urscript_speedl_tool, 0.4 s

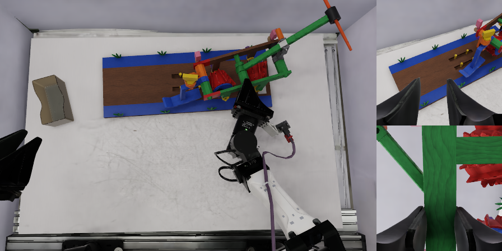R 174 651 199, 38 4 92, 4 100 -6, 28. L -270 397 30, 44 9 90, 90 -9 -43, 23. Camera 841, 1 99 13, 100 -1 0

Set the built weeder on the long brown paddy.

speedl(in_tool([-0.008, 0.008, 0.053, 0.03, 0.26, 0.02]), a=5) # right
rq_move(255) # right
speedl(in_tool([0.000, 0.000, 0.000, 0.00, 0.00, 0.00]), a=5) # left
rq_move(183) # left
